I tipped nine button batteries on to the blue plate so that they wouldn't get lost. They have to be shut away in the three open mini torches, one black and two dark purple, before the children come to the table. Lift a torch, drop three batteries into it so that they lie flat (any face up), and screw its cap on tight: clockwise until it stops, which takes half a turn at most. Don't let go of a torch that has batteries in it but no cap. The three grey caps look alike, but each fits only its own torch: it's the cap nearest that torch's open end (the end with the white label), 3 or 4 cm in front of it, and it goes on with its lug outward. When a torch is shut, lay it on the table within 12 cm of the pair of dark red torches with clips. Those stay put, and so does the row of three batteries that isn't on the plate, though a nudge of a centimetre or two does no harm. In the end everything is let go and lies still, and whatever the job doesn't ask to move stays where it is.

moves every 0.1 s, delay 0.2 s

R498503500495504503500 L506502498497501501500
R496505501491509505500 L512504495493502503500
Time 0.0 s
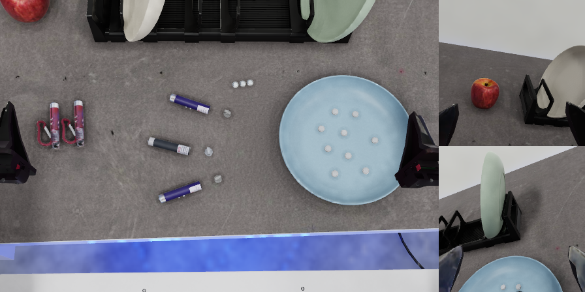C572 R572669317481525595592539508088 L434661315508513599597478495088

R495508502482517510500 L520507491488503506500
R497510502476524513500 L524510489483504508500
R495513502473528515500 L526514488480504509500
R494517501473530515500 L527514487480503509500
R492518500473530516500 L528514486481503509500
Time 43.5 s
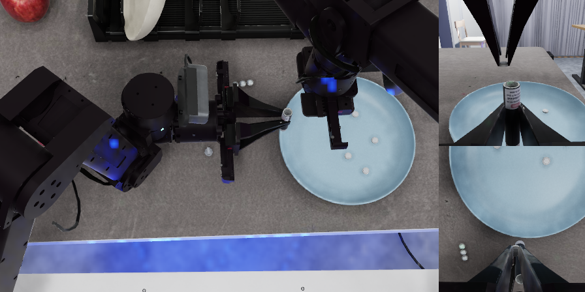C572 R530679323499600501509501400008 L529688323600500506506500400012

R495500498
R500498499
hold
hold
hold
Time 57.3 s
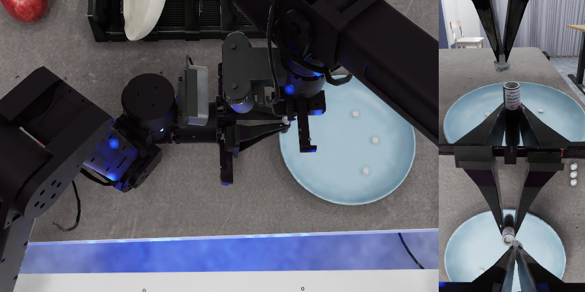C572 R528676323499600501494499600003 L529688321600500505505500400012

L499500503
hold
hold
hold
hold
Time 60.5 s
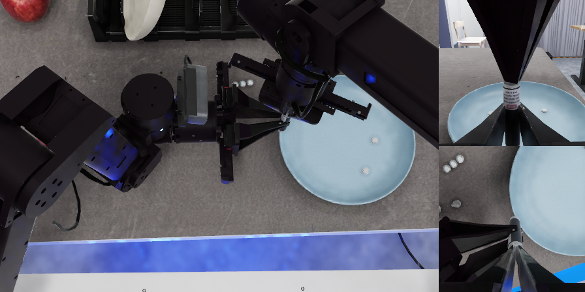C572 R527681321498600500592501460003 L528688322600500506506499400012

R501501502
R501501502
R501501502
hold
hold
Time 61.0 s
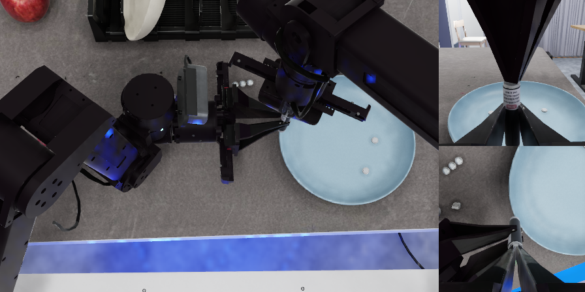C572 R527681322499600500591501458003 L528688322600500506506499400012

hold
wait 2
R501500500500499500515
R501500500500499500515
R501500499499499500511 L501499497
R498500497 L501499495
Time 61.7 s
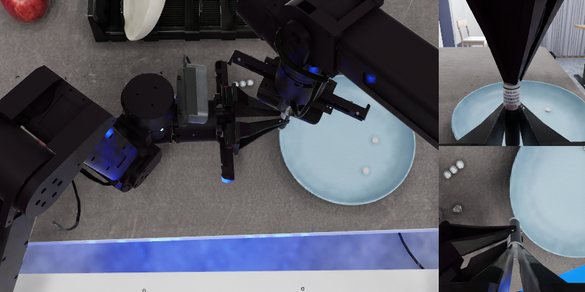C572 R528681323500600502590501457015 L528688324600501509509499400012

R498499497 L501499495
R499500498 L501499495
L501499496
R499491500 L501499497
R498484500 L501499498
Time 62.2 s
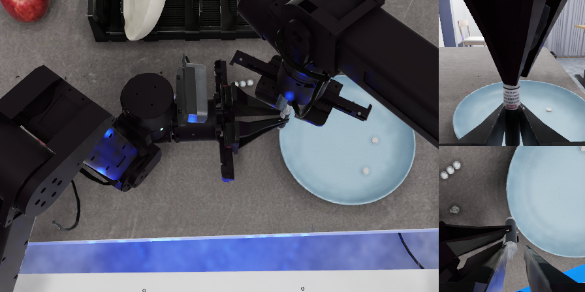C572 R528681322500600501591501457016 L528688323600501508508499400012

R516484505500502500500 L485501498500500502490
R534489508499504499500 L469506498498498504490
R551500514499519498500 L453506495497498515490
R558510516499531498500 L445506492497498525490
R551530515500542499500 L439509490497498537490
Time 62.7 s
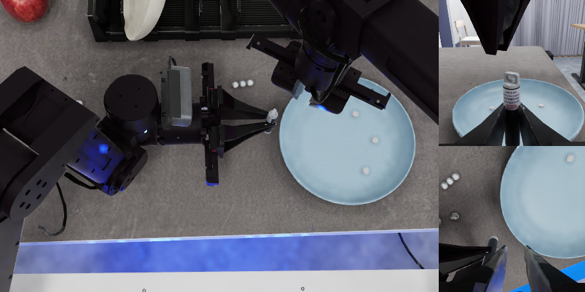C572 R537677326499600500586501450017 L519687320600506507507499400012

R540544513501548499500 L436519486494498546490
R524552510501550500500 L433526483492498551490
R515553509501551500500 L431531480491498553490
R508540507501540500500 L431535479491498552490
R505528505501530500500 L432536481492498551490
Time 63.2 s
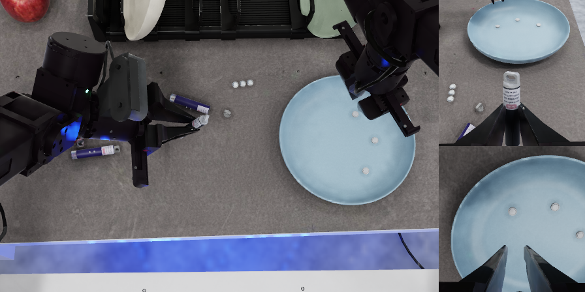C572 R554698331500600498531498405017 L492688317576565510512500401012

R503512503501516500500 L437538484493498551490
R502504500500507500500 L443538486494498550490
L454531488495498538490
R502499499 L463523491497498528490
R502499498 L478516494498499515490
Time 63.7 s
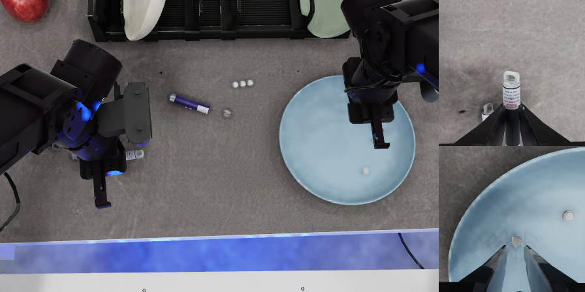C572 R555706333499600499507499400017 L467704310512599502515500401012

R502499498 L489513496498499507490
R501499498 L495508497498499503490
R501499499 L496506498
L495504497
L495502496
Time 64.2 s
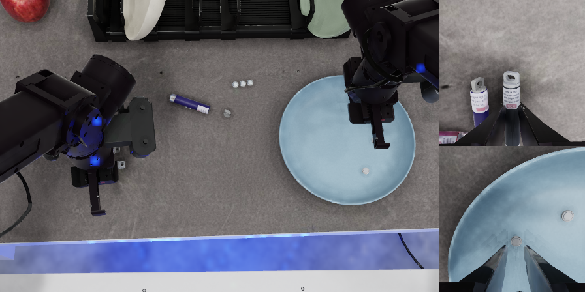C572 R555706332499600499506499400017 L463709309501600501516501401012

L495502496499500502514
L495502496498500502508
L495502496498500502505
L495501497
L496501498
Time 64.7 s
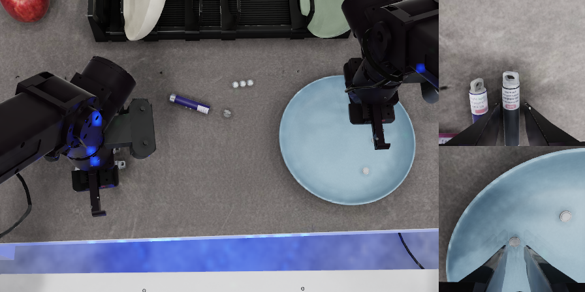C572 R555706332500600499506499400017 L463710309501600501516501401020

L497501498
L500485500
L503470502
L525475517500504500511
L543490527499508500511
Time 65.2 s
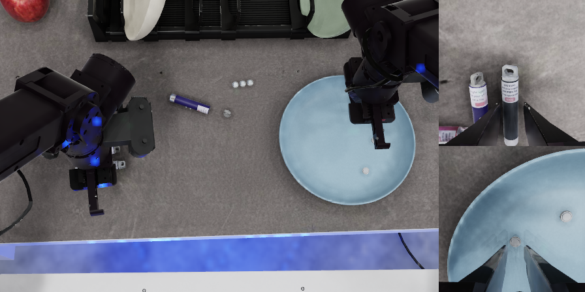C572 R556705332500600499506499400017 L462705310499600500516501401020

L552501533499516500506
L553502535500522500500
L550503533500525499500
L547503530499526500500
L535502522499521500500
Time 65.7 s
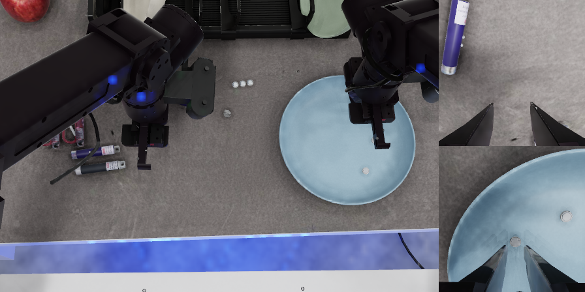C572 R556705332500600499506499400017 L485703327499600501491501400030

L525502514499516500500
L511501505499509500500
L505501500499504500500
L502500498
L502501499
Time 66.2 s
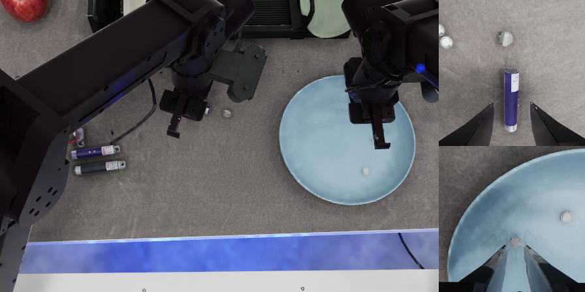C572 R556705332500600499506499400017 L495704334499600500470500404030

L502501499
L502501499
L502501500
hold
hold
hold
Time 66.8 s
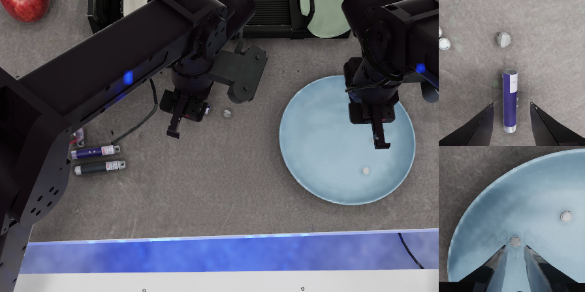C572 R556705332500600499506499400017 L495704335499600500470500405030

hold
R501505500 L502508500500502499500
R502510500 L504516500500503499500
R502510500 L503517500
R501508501 L502512500
R500505501501500500490 L501505501500501500471
R501504500500500500490 L501503501500500500471
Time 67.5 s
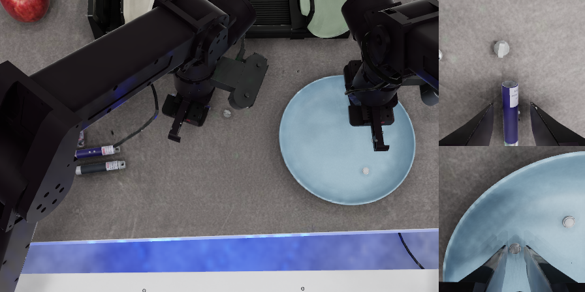C572 R556708333500600499506499400017 L496709334499600500467500406030

R500502500500500499495 L500501500500500500484
L500501500500500500489
L500501500500500500489
L500501500500500500489
R500493499 L502493500
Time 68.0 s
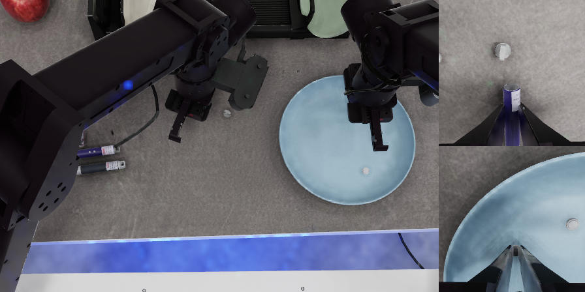C572 R556709333500600499505499400007 L496710335499600500467500406012

R498485498 L503484499
R495472498 L507471496498498489490
R493464497 L510463494496495479490
R490460495 L520461493494492465490
R488460492 L529466490493491457490
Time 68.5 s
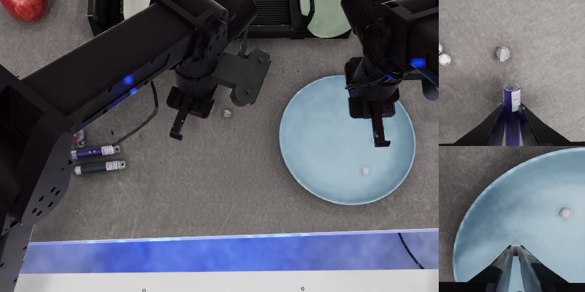C572 R555700333500600500505500400007 L498701333511599498469501405012

R482463490 L539474487492490452490
R478466488 L545478486492490450490
R473471487 L547483487493490449490
R470473486 L546483490493490449490
R468481486 L541482494494489449490
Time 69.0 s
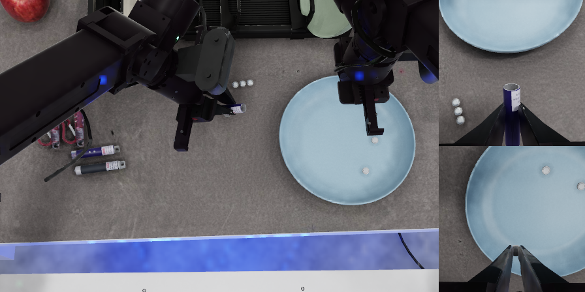C572 R545683330501600500506500400007 L513693325574567495488506401012

R467487485 L535480495494489449490
R471496487 L525478498496491460490
R474500489 L517475500498494469490
R482502493 L508479503500496483490
R487502495 L502488503500496492490
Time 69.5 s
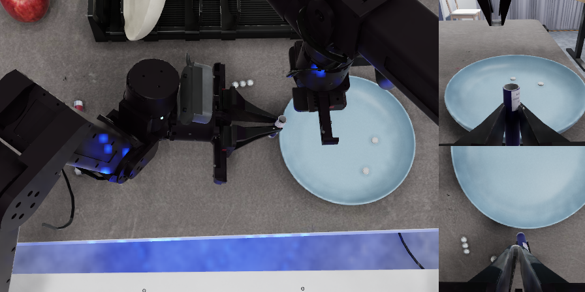C572 R530678324501600500506499400007 L528691322600507503503500400012

R494501497 L500492504501497497490
R497500499 L500496504
L499498504
L499498504
L499498503
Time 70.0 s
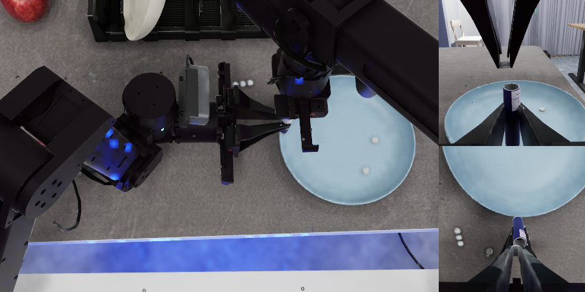C572 R527678323501600499505499400007 L529688322600501505505500400012

L499499502
hold
hold
hold
hold
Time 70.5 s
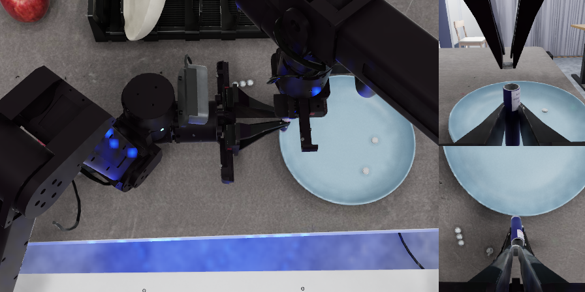C572 R527678323501600499505499400008 L528688322600500506506500400012

R499502499
R498504498
R498507498
R499508499
R500507500
R500506500
R500504500
hold
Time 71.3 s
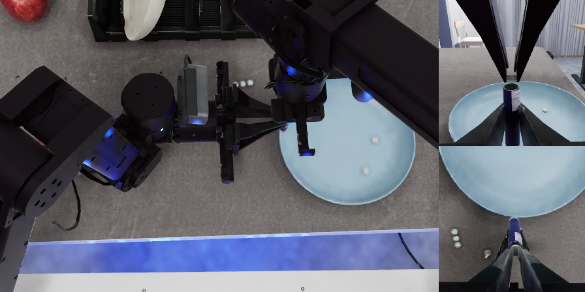C572 R527681322501600499505499400008 L528688322600500506506500400012

R500501500500500501511
R500501500500500501511
R500500500500500501507
hold
hold
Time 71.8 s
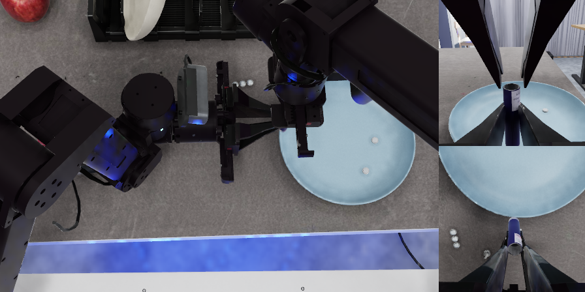C572 R527682322501600499505499400017 L528688322600500506506500400012

hold
R518501493
R536502485
R550518481
R552536480
R549547483
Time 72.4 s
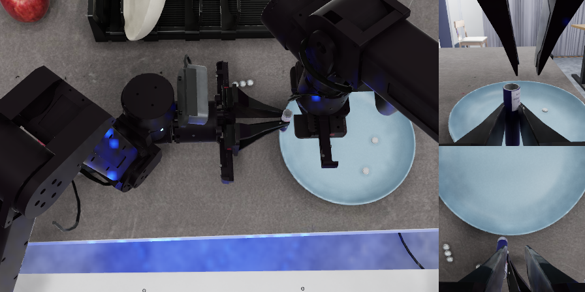C572 R539684317500600499504499400017 L528688322600500506506500400012

R544547486
R529539492502498501500
R517530497502498501500
R506515502503498501500
R502505503
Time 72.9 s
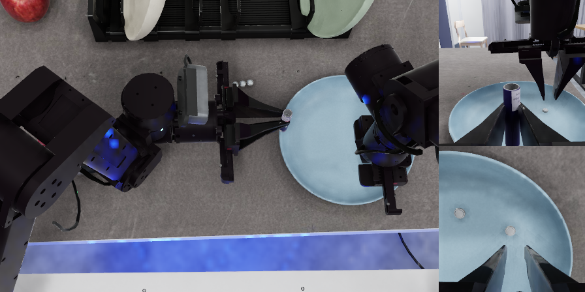C572 R558704309501600498505498400017 L528688322600500506506500400012

R500500503
hold
hold
hold
R501505502
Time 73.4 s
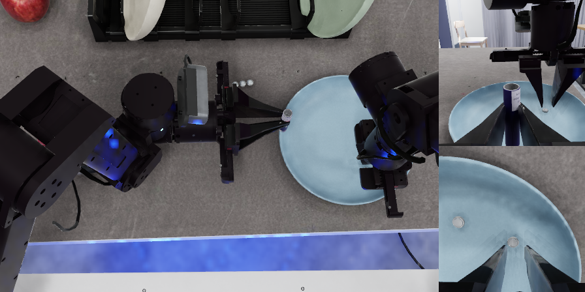C572 R558706310500600499506499400017 L528688322600500506506500400012

R502509502
R501509502
R501506501
R500503502501500500490
R500502501500500500490
R501501500500500499494
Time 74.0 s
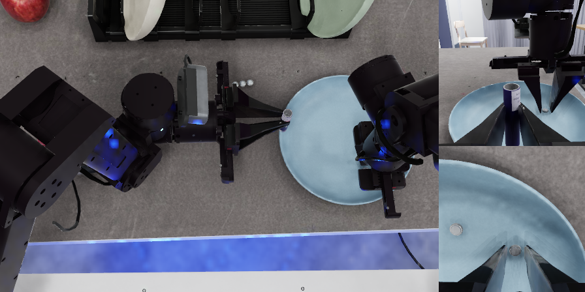C572 R558709311500600500506500400013 L528688322600500506506500400012

hold
hold
hold
R498484500
R494467502
R484449506
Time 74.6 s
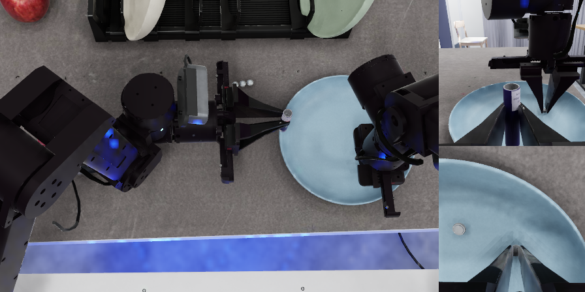C572 R559708311501600499506499400008 L528688322600500506506500400012

R478442506
R466447510
R458456512497502499500
R451472515498502500500
R450483515498502500500
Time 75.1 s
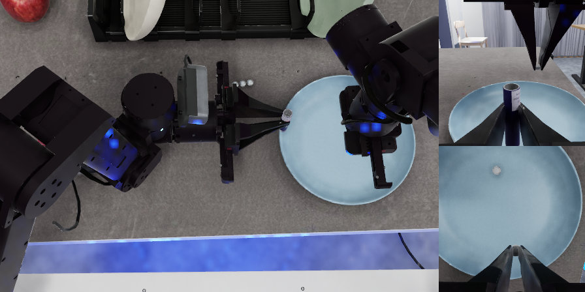C572 R544683317500600501508501400008 L528688322600500506506500400012

R459495512
R471502508
R486502503
R495500501
hold
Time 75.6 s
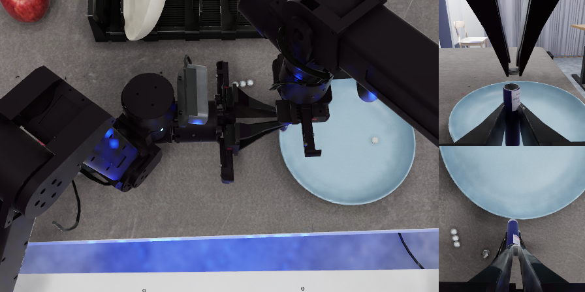C572 R527680322501600500507499400008 L528688322600500506506500400012

hold
hold
hold
hold
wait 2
R499502500
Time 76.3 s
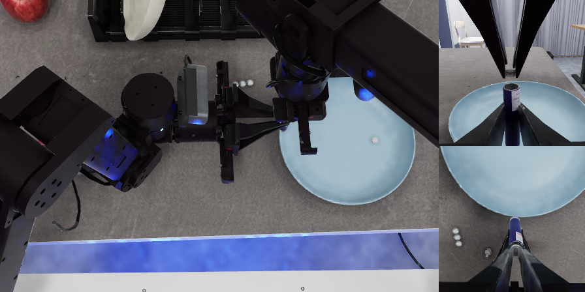C572 R527680322501600499506499400008 L528688322600500506506500400012

R498505500
R499505500
R499504500
R500502500
R500502500
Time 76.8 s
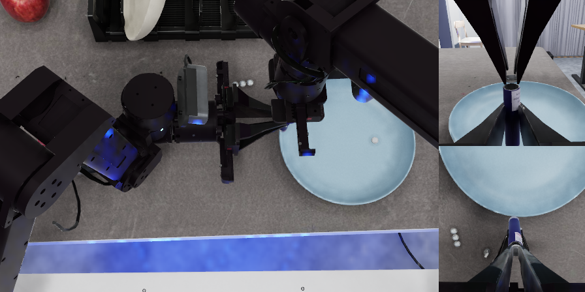C572 R527681322501600499506499400008 L528688322600500506506500400012

R500501500500500500511
R499501500500500500511
R499501500500500500507
R500500500
R500500501
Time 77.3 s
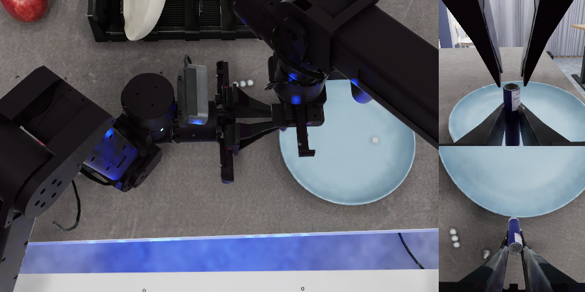C572 R527681322501600499506499400017 L528688322600500506506500400012

hold
R515499500
R530498500
R545510500
R550524500
R550533501
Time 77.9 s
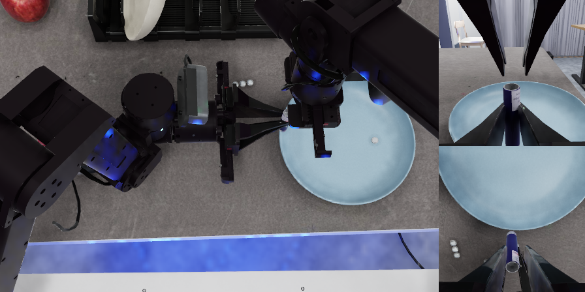C572 R536682322501600499504499400017 L528688322600500506506500400012

R548535503
R541536503502498501500
R536537503502498501500
R523529503502498501500
R513522504502498501500
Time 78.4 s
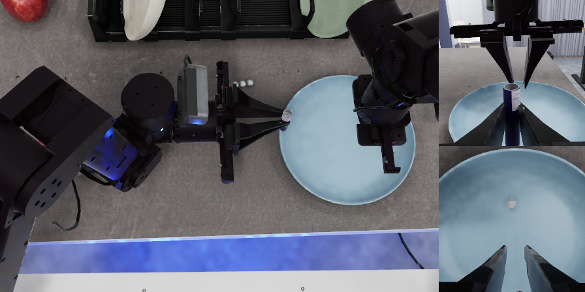C572 R559700321501600497504497400017 L528688322600500506506500400012

R505511504502498500500
R502504502
R501500502
hold
hold
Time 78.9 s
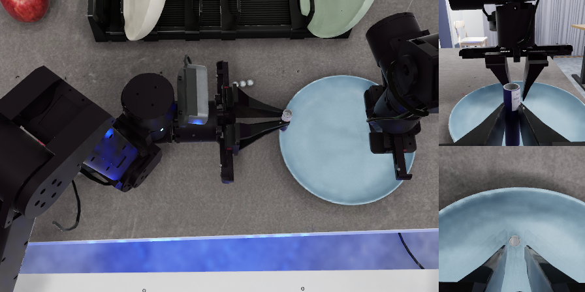C572 R562706322500600498505498400017 L528688322600500506506500400012

R502505501
R503509501
R502509500
R501507501
R501504501501500500489
R501502501501500500489
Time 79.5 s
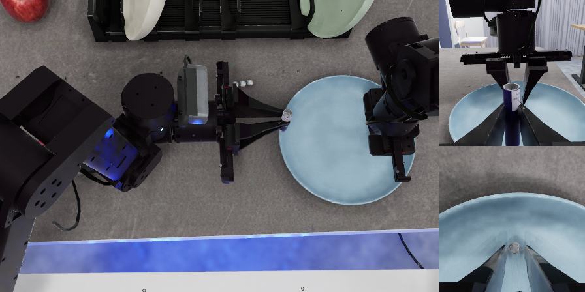C572 R562709322500600499505499400015 L528688322600500506506500400012

R501501499500500500495
hold
R501501499
hold
R497483499
R493465499
R482447500
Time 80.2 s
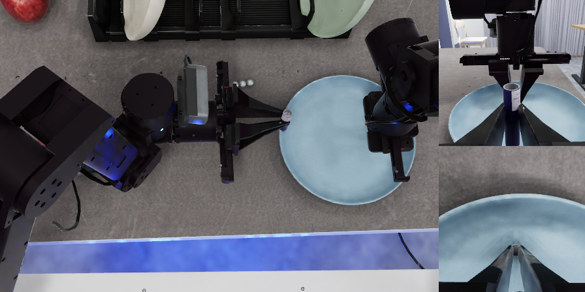C572 R562708322500600499505499400007 L528688322600500506506500400012

R473441498
R459448497
R450456497
R443472496
R443483497499502499500
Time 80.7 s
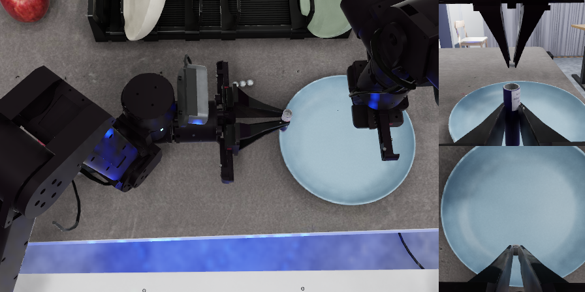C572 R546683323499600500508501400007 L528688322600500506506500400012

R456495498499502499500
R469501499499503499500
R486502500500503499500
R496500500
hold
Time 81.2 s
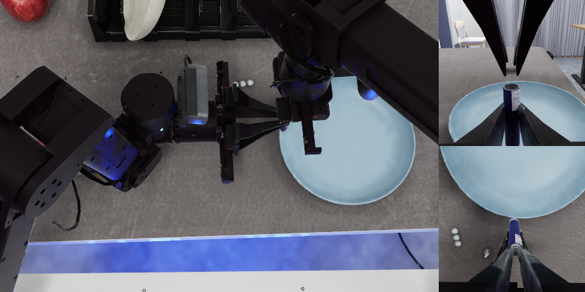C572 R527680322500600499506499400007 L528688322600500506506500400012

hold
hold
hold
R499501500
R498504500
R498505500
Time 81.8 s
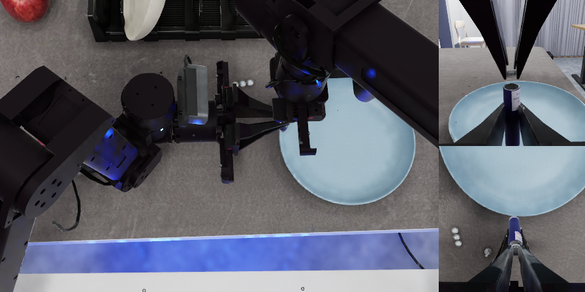C572 R527680322500600500505500400007 L528688322600500506506500400012

R499504500
R499502500
R499501500
R499501500499500500511
R500501500499500500511
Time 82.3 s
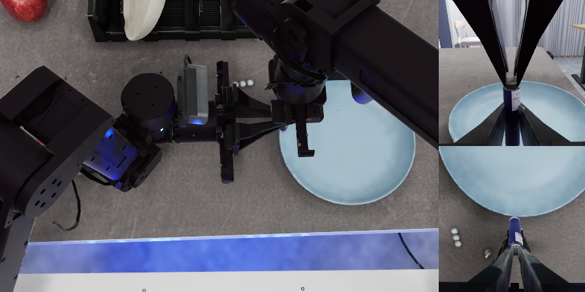C572 R527681322500600500505500400007 L528688322600500506506500400012

R500500500500500500507
hold
hold
hold
R500494499
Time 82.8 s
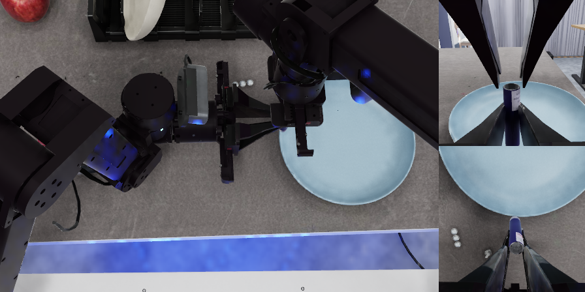C572 R526681322500600500505499400017 L528688322600500506506500400012

R500488499
R495490502500490500500 L483500501500499501490
R490496505499480499500 L466500502
R482502508499461499500 L451499503500498501490
R477502511500448499500 L444498502501498502490
R474507512500441499500 L441498500501498502490
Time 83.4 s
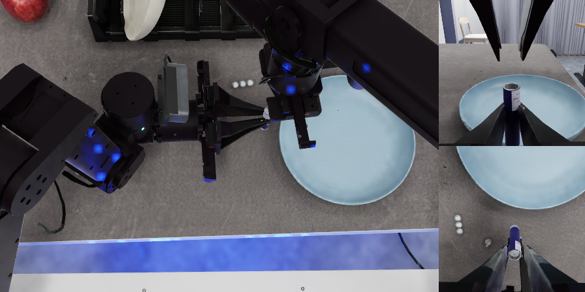C572 R523678324501600499527499404017 L517688324599502510510498401012

R475512513500439499500 L441499500501498502490
R481522511500438499500 L441501499501499503490
R485527509501438499500 L441501499501499503490
R489532507501438500500 L443502498500499503490
R491534506502437501500 L445502497499499502490
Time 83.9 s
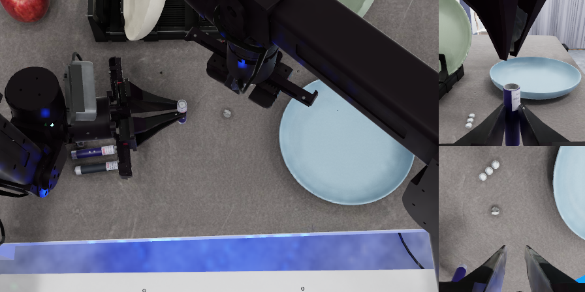C572 R513685329502600499593498465017 L487687325598506517517500401012

R493532506502437501500 L457502496
R493529507502437501500 L470502495499501501490
R493525506502438501500 L487502493
R494521505501439502500 L496501492
R494515504501452502500 L500499495
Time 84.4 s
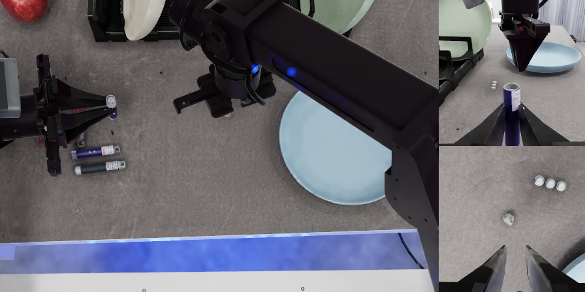C572 R511700330502600499583499556017 L468688325597511520520499402012

R494512503501465502500 L500497498
R495507503501481502500 L501497498
R496504502500491502500 L501497498
R496502501500497502500 L501498498
R496502501
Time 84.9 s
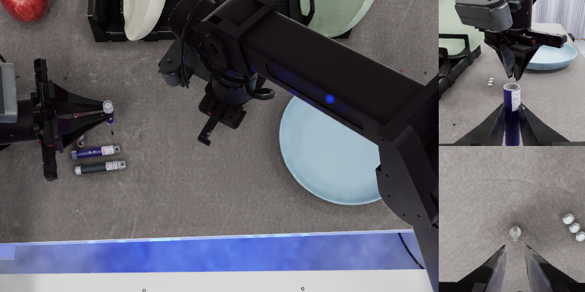C572 R510704331501600500547499588017 L468688324598510519519500402012

R496502501
R496502501
R497502500
hold
hold
